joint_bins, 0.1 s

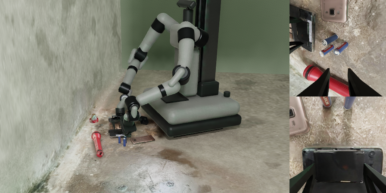R joints -32 12 -69 -67 9 36 -27, 412 33 36, 7 33 -94, 98 -21 0, 68. L joints -25 32 -27 -67 -117 -68 12, 428 202 103, 2 -50 -87, -2 87 -50, 26. Camera 839 1715 882, -30 -89 -34, -95 32 0

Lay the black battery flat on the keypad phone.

128 128 128 128 128 128 128 163 128 128 128 128 128 128 128 76
